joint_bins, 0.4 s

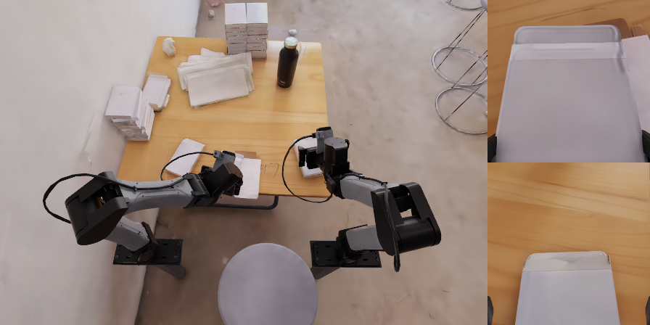R joints 13 78 22 24 1 1, 347 -231 82, 82 17 -54, 21 -98 0, 98. L joints -59 84 39 -12 -29 -34, 242 72 72, 67 -16 -73, -25 -97 -2, 86. Camera -177 -8 956, 47 2 -88, 1 -100 -1

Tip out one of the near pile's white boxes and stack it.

128 128 128 128 128 128 255 104 167 187 68 124 69 218
